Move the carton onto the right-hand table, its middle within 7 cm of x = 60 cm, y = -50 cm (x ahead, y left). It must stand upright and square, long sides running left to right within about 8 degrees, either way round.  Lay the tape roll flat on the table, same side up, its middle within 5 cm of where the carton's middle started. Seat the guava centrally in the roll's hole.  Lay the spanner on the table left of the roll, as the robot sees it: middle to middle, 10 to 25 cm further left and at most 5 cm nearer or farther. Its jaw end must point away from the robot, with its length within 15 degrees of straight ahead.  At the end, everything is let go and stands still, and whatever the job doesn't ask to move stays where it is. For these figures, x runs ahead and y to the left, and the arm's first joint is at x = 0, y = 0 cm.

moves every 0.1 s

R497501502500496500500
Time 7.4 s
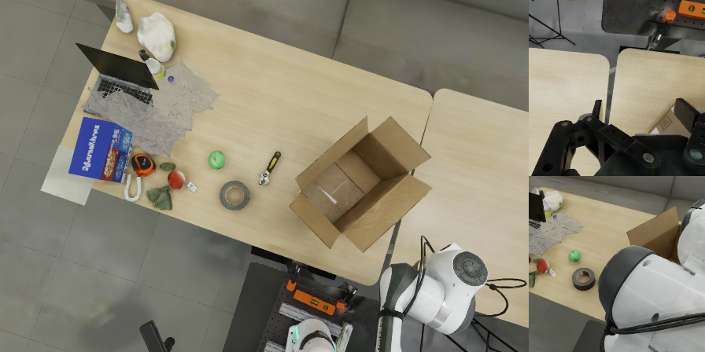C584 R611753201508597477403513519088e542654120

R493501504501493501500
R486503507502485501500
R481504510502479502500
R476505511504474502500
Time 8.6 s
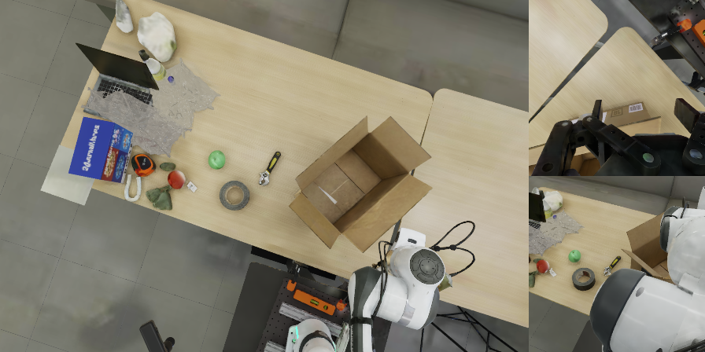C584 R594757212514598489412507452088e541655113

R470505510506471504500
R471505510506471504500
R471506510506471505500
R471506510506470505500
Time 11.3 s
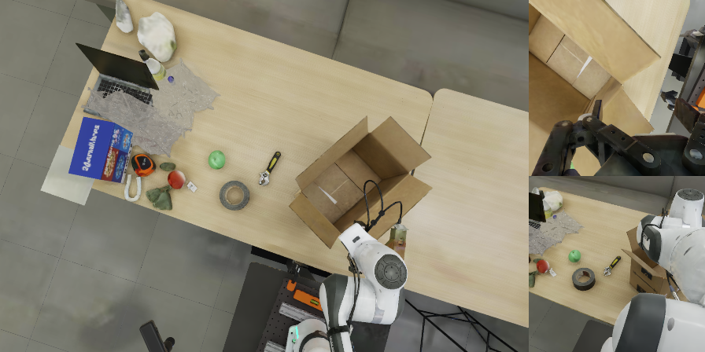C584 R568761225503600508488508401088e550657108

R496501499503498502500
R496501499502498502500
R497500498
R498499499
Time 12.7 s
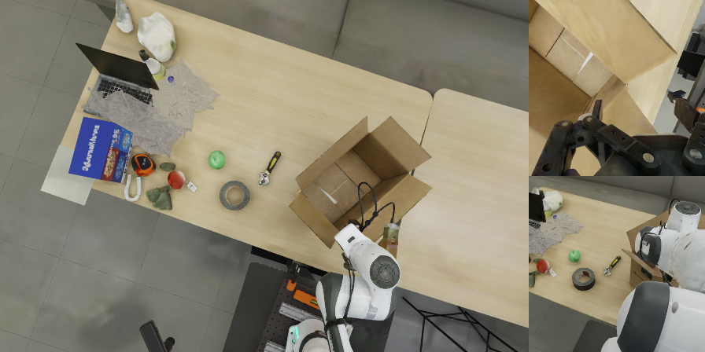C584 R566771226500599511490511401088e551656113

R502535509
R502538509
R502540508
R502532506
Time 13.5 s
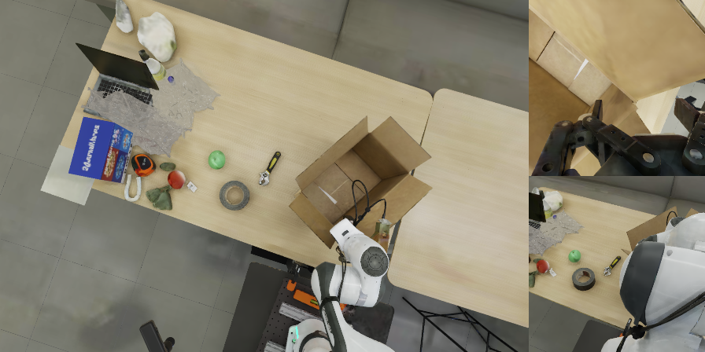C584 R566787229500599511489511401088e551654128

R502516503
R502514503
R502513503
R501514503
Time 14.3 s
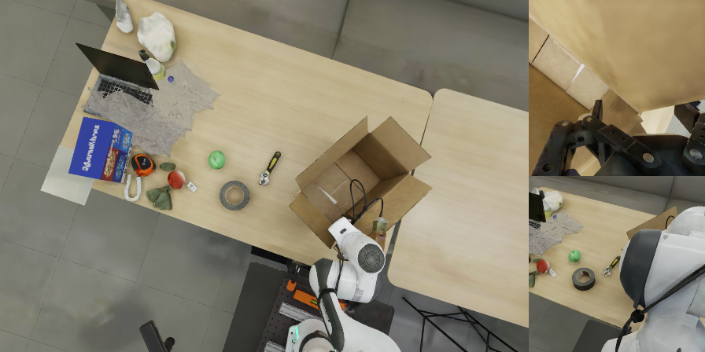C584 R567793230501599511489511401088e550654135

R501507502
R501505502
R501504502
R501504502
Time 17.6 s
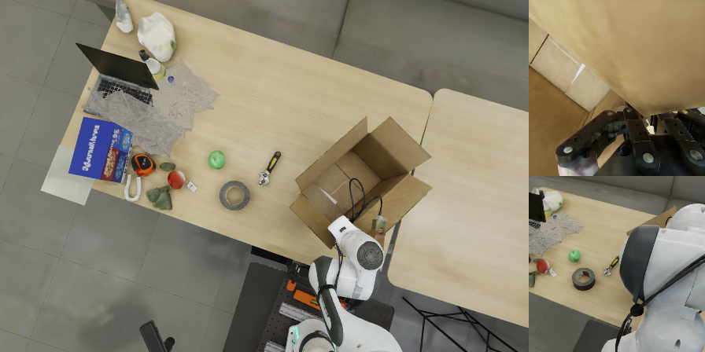C584 R567795230501599510489510401018e550654138

R500499499500500500482
R500499499500500500482
R500491499500500500482
R500482499
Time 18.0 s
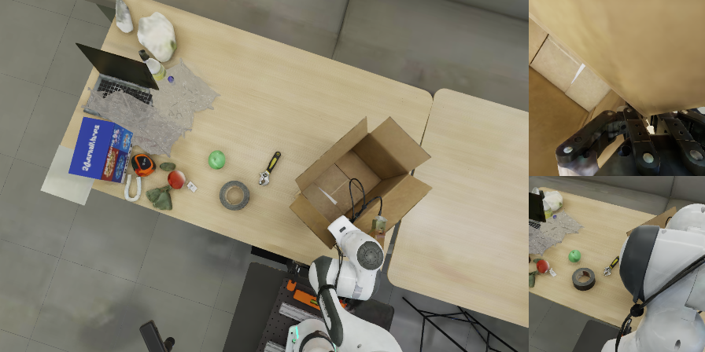C584 R567795230501600510489510401018e550654137

R505466499501505500490
R510451500501510499490
R528441500502517499490
R544436500503521498490
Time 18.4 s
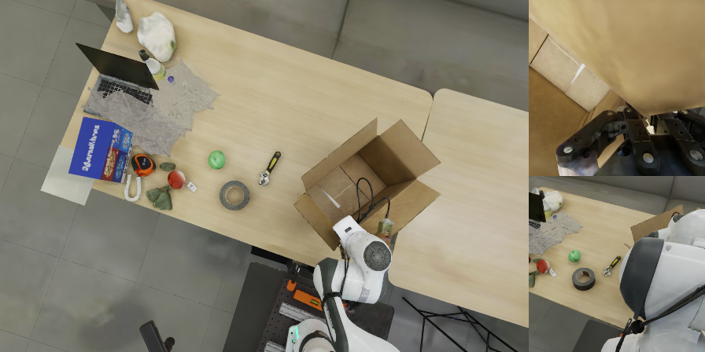C584 R569785228500600507481507402018e551654128

R553448498504521498490
R556461497504519497490
R555474497503517497490
R541484499502512497490
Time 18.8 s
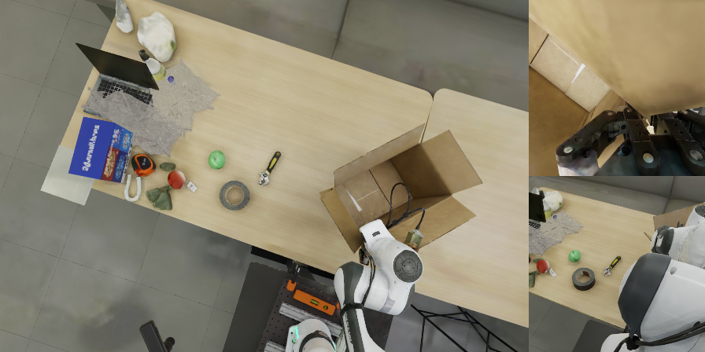C584 R584774226502600509464509407018e550654120

R541489500501511498490
R544491501501511497490
R552492500501512497490
R545493502501510497490
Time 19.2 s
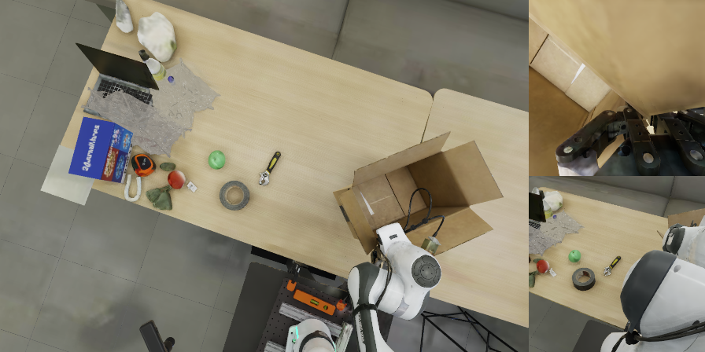C584 R594773223502600509455509411018e551654120

R548494502500510497490
R550495502500510497490
R556495502500511497490
R547495503500509497490
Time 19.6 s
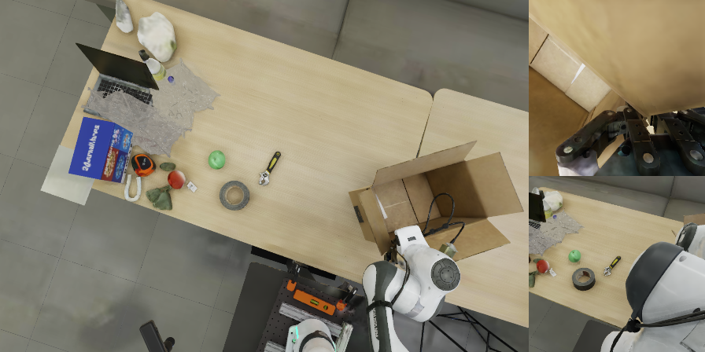C584 R605773222503600508447509416018e552654123

R549495502500509497490
R550495502500509497490
R555495501501511497490
R546495503501509498490
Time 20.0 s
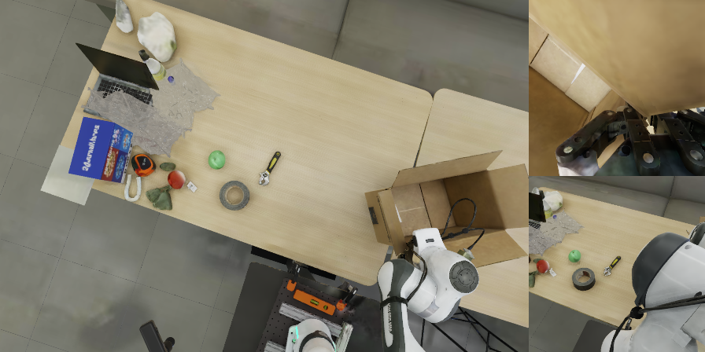C584 R617772220505600508439509421018e553654127

R548495502501509498490
R550496503501509498490
R556495501500510498490
R547496502500508498490
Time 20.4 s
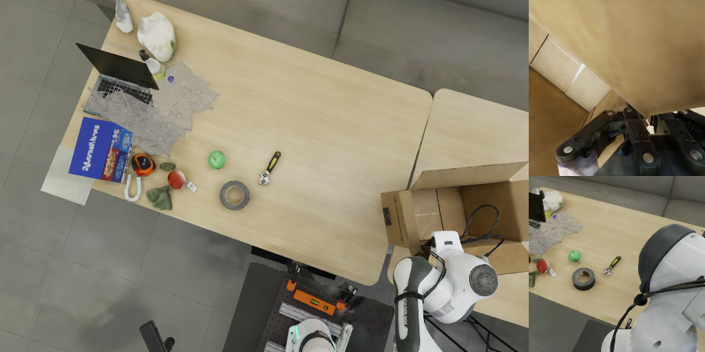C584 R628772218505600508432509427018e555654132

R549496502500508498490
R551496502500508498490
R557496501500509498490
R549496501500507497490
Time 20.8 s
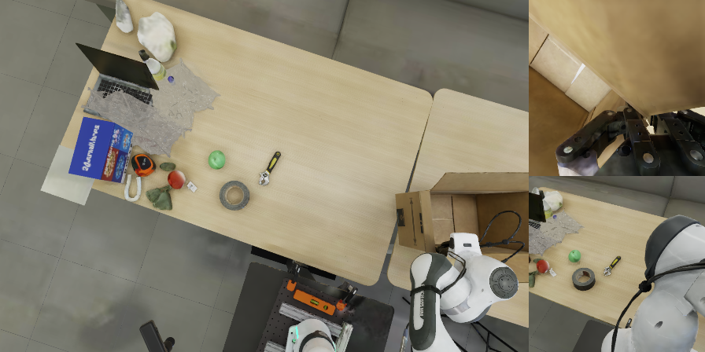C584 R639772216505600507426509434018e557655138

R551497501500507497490
R552498501500508497490
R557499500500509498490
R549499500499506498490
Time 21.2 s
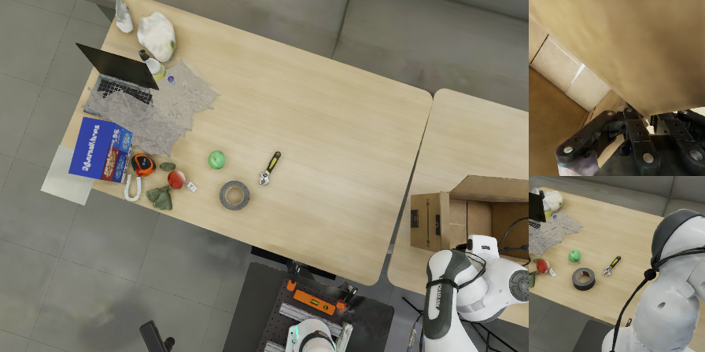C584 R650772215506600507420509440018e560656144

R551503499499507497490
R553507500499509497490
R554509500499510497490
R552517499499512497490
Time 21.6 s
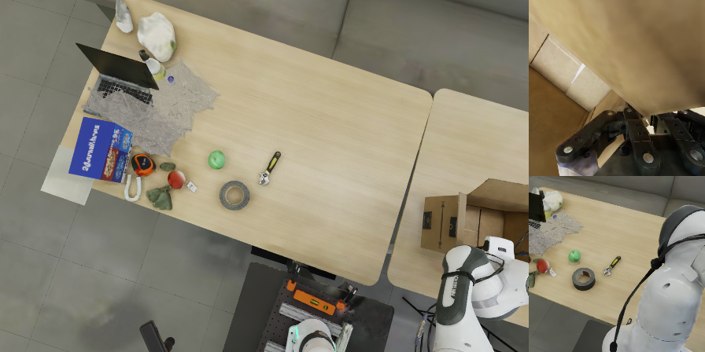C584 R661774213507600506415509448018e564659152

R549524500499514497490
R538528501499513497490
R530530503499512497490
R524526505499509496490
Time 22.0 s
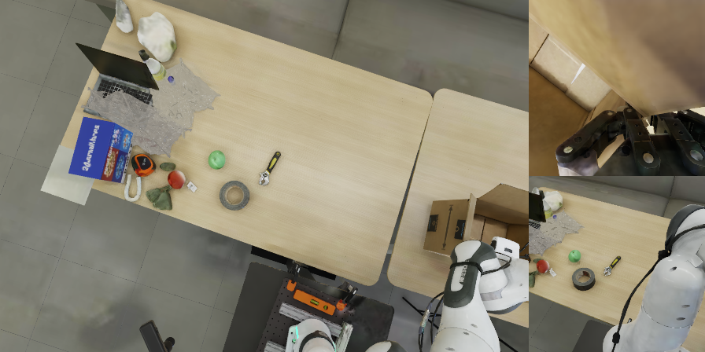C584 R667782211505600504409506458018e568663160

R521521507500507495490
R519516508501505495490
R518514508501504495490
R517513507501503495490
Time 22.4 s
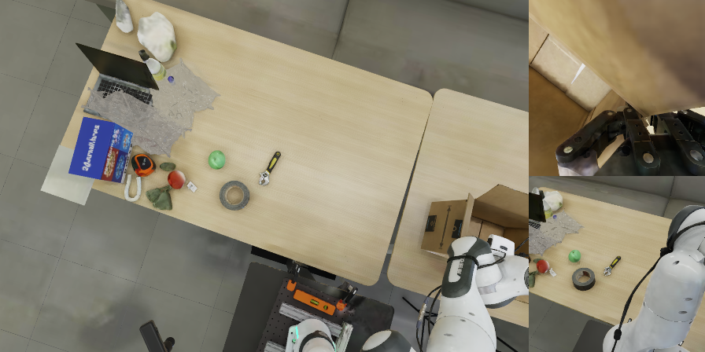C584 R668787212505600503408505461018e570666164

R518514506501503494490
R517510506501502494490
R517510506502502494490
R516510506502502495490
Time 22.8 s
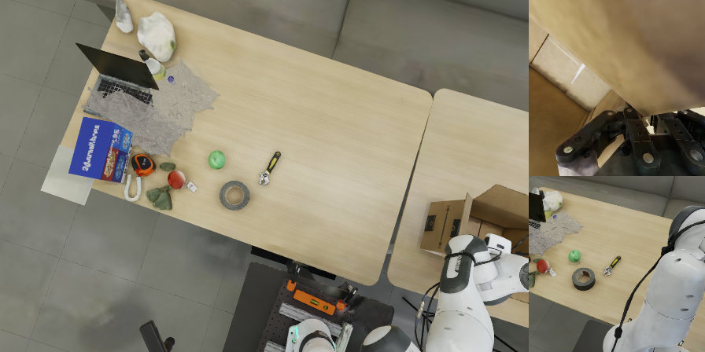C584 R668790212505600503408506461018e571667166

R515510505502502495490
R514511504501501495490
R514513503501501496490
R513514503501501496490
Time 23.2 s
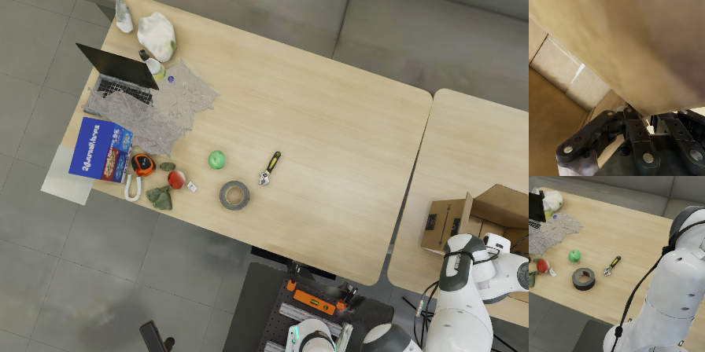C584 R669792213507600503408507462018e572668167

R512513502501501496490
R512511501500500497490
R511510500500500497490
R510509500
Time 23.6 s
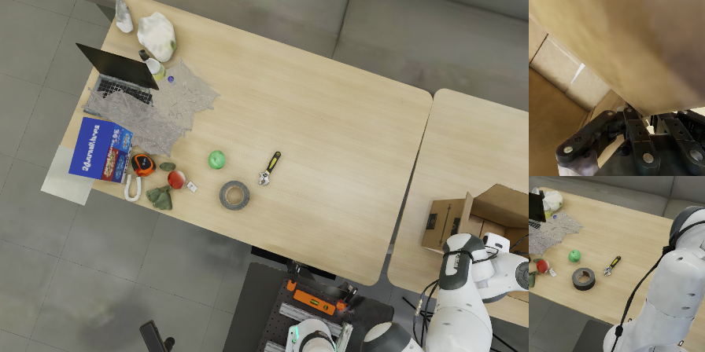C584 R669793213507600504408508463018e572668167

R510509500
R510509500
R510509500
R510509500
R510508500
R507505500
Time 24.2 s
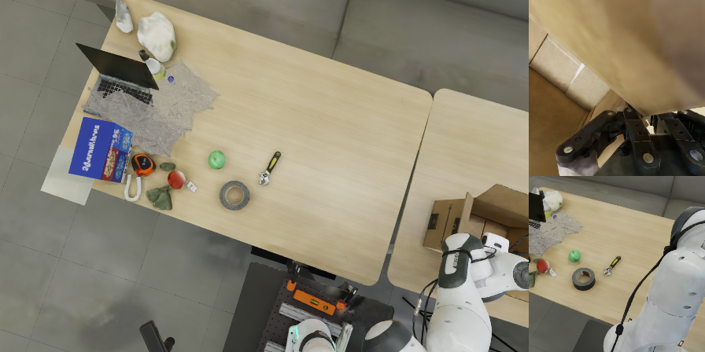C584 R671794213509600504408510463018e573669168

R505503500
R503501501
R502501501
R502501501
R502501501500500500540
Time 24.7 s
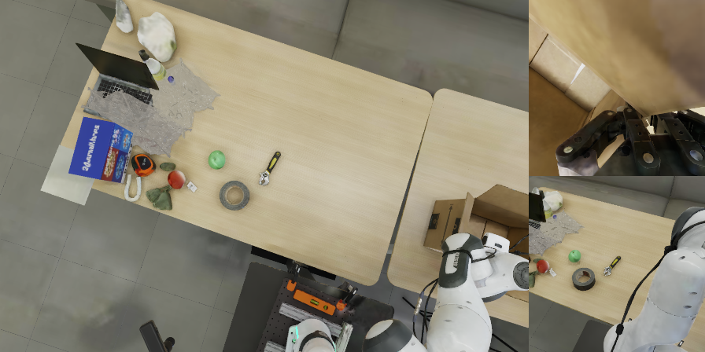C584 R671795213509599504408510463018e573669168

R502501501500500500540
R502501501500500500540
R501500501500500500540
R500499502500500500540
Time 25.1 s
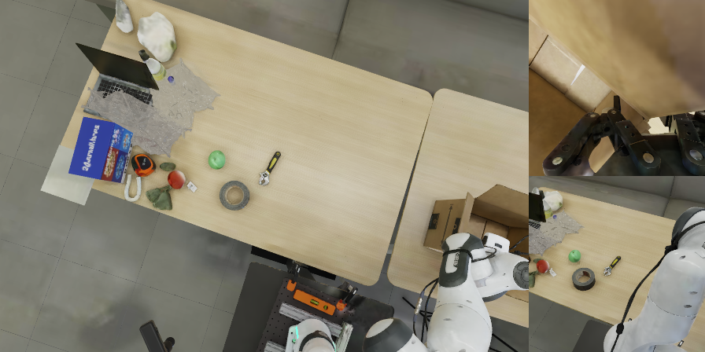C584 R672795213509600503408510463053e573670169

R500498502501500500540
R500498501501500500531
R500499501500500500521
R500499501500500500512
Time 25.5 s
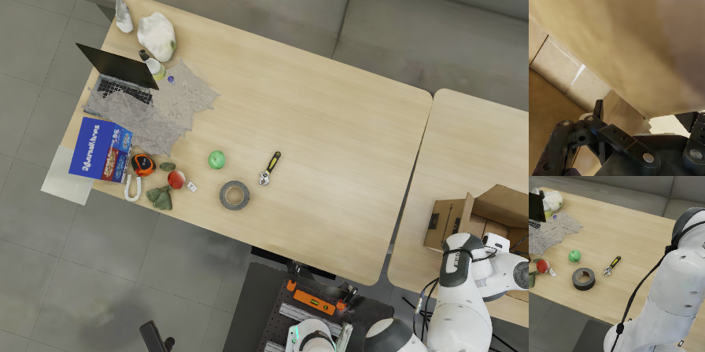C584 R672795213509600504408510463088e574670169

hold
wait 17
R497489498
R496478497
R493456495
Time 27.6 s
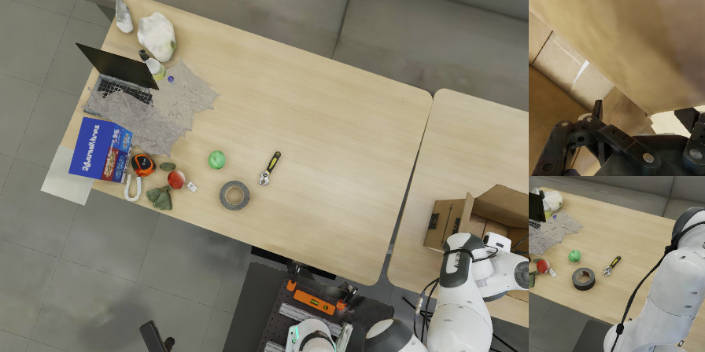C584 R672793213510599504408511462088e573669167

R490438491
R482424490500503501500
R474418490500505502500
R463434494500506502500
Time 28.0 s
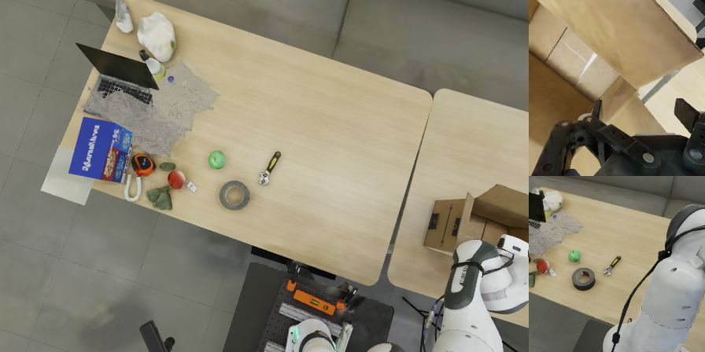C584 R670773213511599503407511464088e567662158

R454452498500506503500
R449469500500505503500
R458485498500504502500
R456495500500504502500
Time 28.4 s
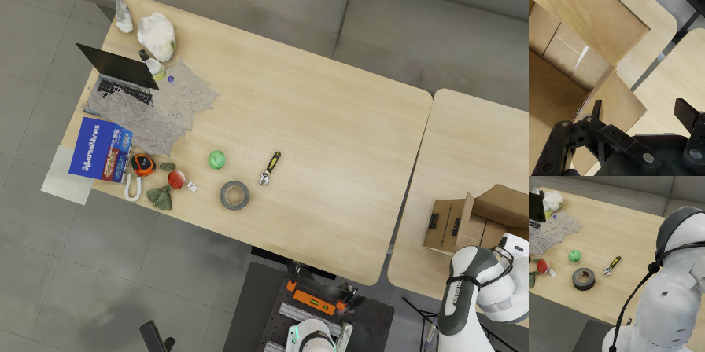C584 R660762215509599504406510467088e561657147

R453500501499504502500
R447502504499504502500
R455502503499503501500
R454503504500503501500
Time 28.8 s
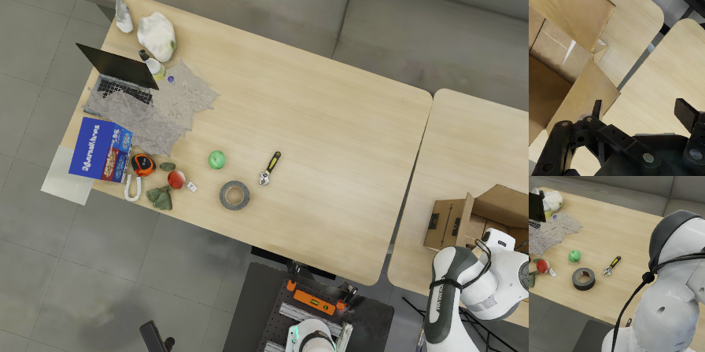C584 R648762218508600503405509470088e559656141

R453504503500503501500
R449506504500504501500
R458505502500503501500
R457507503501503501500
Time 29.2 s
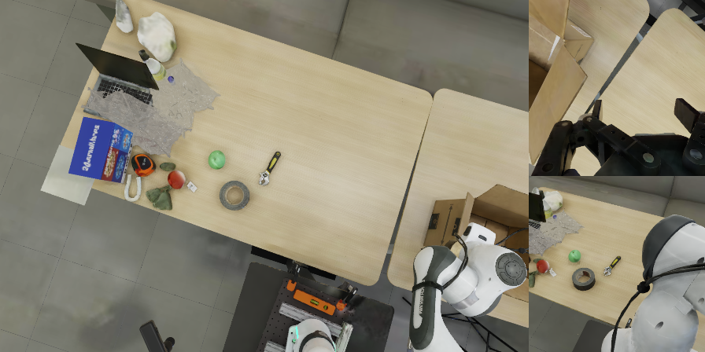C584 R636763221507600502404507472088e556655137

R457509504501504501500
R453511505501504500500
R461509504501503499500
R461511506501503499500
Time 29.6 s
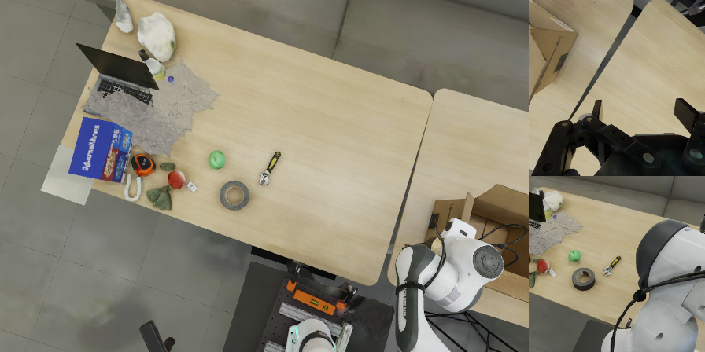C584 R624766224506600501404506474088e554654135

R460512506501503499500
R456515508501504499500
R464513506502503499500
R464514506502503499500
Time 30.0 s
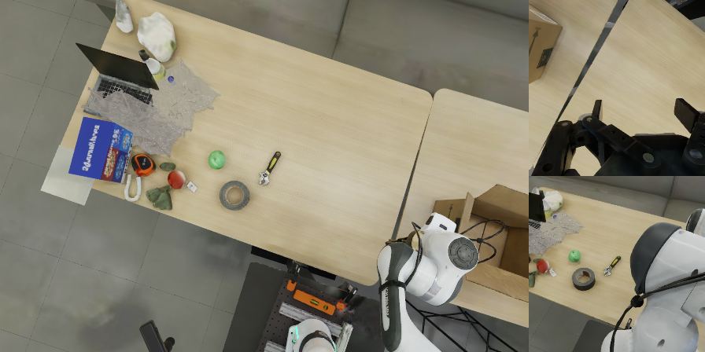C584 R612769227505600500403505476088e553654134

R463514506502503499500
R458516507502503499500
R465513505502503499500
R464515505502503499500
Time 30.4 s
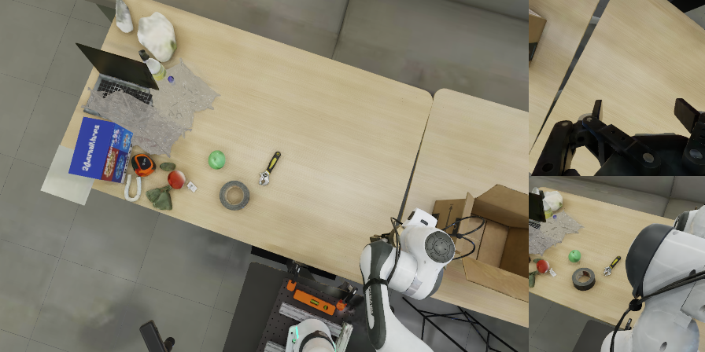C584 R602773230505600500403505478088e552654134

R463516506502503499500
R459518507502503500500
R465515506501503500500
R464517506501503500500
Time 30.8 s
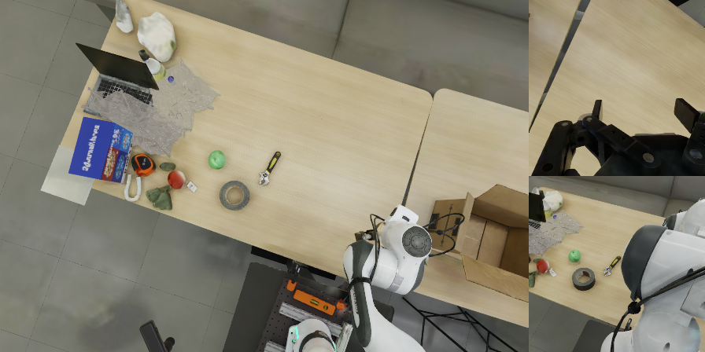C584 R591777233505600500402505479088e550654135

R463519508501504500500
R459522510502505501500
R466520508501504501500
R465521509501504501500
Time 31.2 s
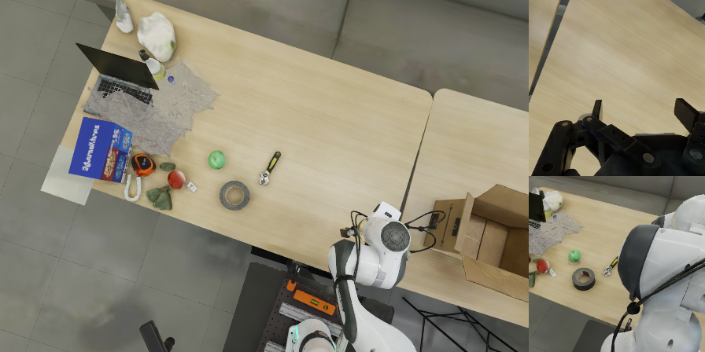C584 R580781236505600500402505481088e549654138

R464521510501504501500
R459523511501505501500
R466520509501504501500
R464521509501504501500
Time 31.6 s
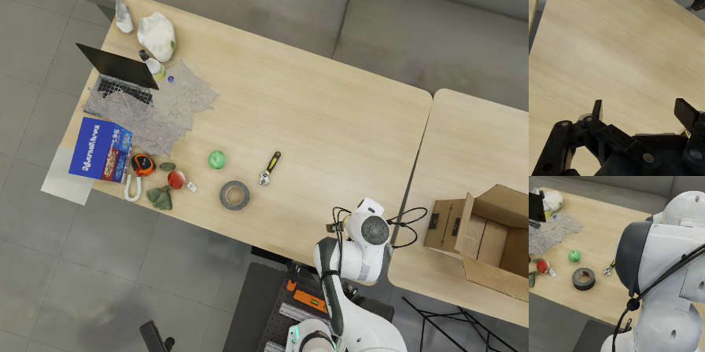C584 R569785239505600500402505483088e548654142

R463522509501504501500
R459523510501505501500
R466520508501504501500
R465521509501504501500
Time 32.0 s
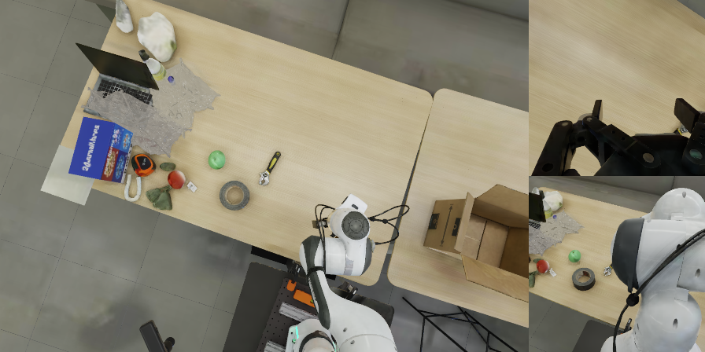C584 R559790242504600501401505485088e546655146

R464521510501505501500
R460522513500505501500
R467519511500504501500
R466519513500504501500
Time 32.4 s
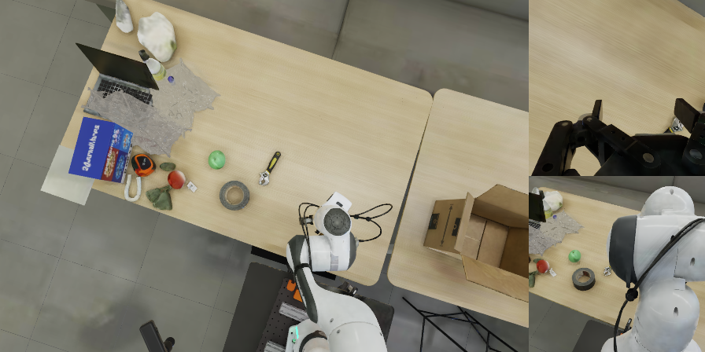C584 R548795244504600500401504487088e544656151

R465520515500505501500
R460522516500505501500
R467520514500504501500
R465521514500504501500
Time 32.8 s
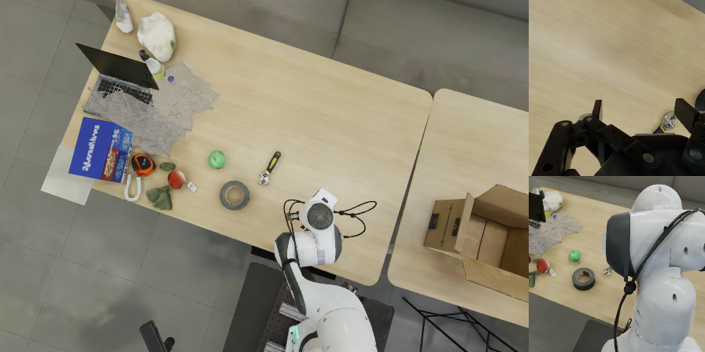C584 R537799247503600500401503490088e542658157

R464522515501505501500
R460523516501505501500
R466520513500504501500
R465521513500504501500
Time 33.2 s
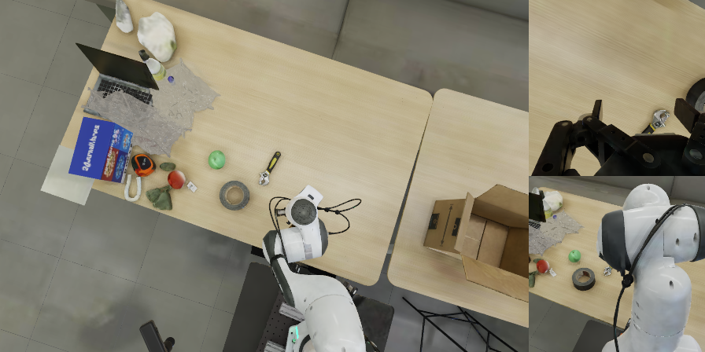C584 R527804250503600500400503492088e539661163

R464521515500505501500
R460523516500505501500
R466520514500504501500
R465522514500504501500
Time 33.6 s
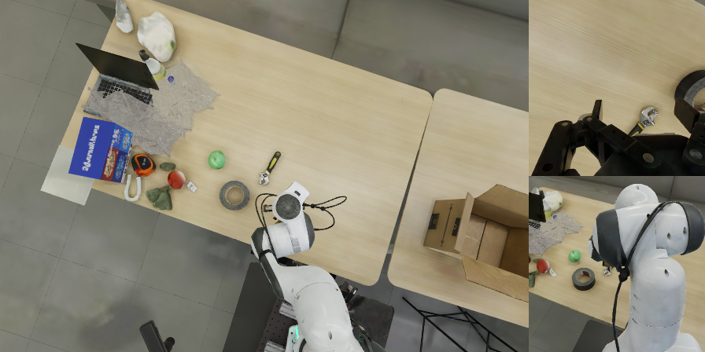C584 R516808253502600500400502494088e535664169

R464523514500505501500
R460524515500505501500
R467521513500504501500
R465522514500504501500
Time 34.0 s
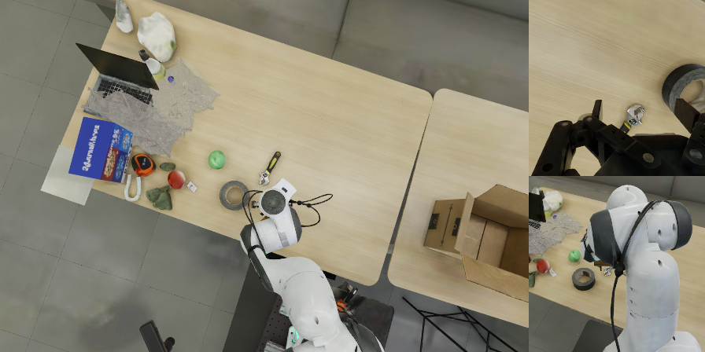C584 R505812257501600500400501496088e531668174

R464523514500504500500
R459525516500505500500
R466522513500504500500
R468522512500504500500
